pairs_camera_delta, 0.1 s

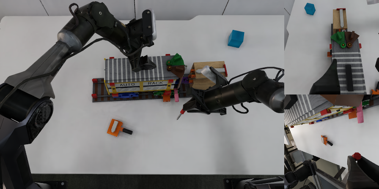R 148 41 727, -63 28 72, 76 39 52, 11. L 25 -122 697, 64 26 72, 6 92 -39, 73. Camera 845, -1 -38 -92

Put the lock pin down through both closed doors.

R: position x=+17 y=-57 z=-19 rotation rx=+19.4 ry=+0.6 rz=-9.0 grip=-11 | L: grip=+1
